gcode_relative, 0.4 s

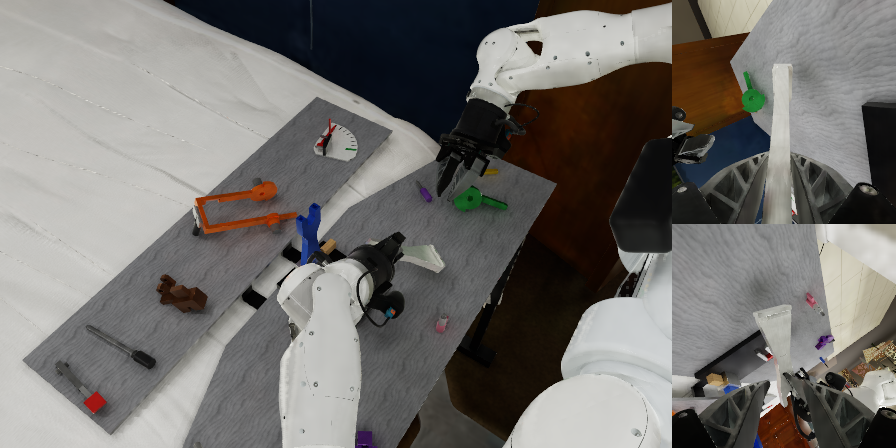R 333 -211 300, -3 80 -60, -81 34 49, 34. L 356 -77 253, 3 -85 -52, 33 50 -80, 14. Camera 108 450 1038, 36 -52 -78, -82 -57 0

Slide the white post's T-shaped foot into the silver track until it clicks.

T1 G91 G1 X-0.5 Y0.4 Z0.2 A0.0 B0.0 C0.0 S33.9
T2 G91 G1 X7.1 Y-3.1 Z8.5 A6.8 B-18.4 C-16.3 S0.0
